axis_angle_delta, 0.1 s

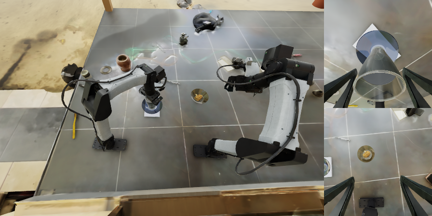R 275 -357 304, 46 0 -89, 2 -100 0, 98. L 280 79 117, 2 -2 -100, -64 -77 0, 98. Camera -95 1 750, 45 1 -89, 7 -100 3

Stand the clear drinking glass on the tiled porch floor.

right position: 0.0 0.0 0.0
left position: 0.0 0.0 0.0; gripper: 9.0
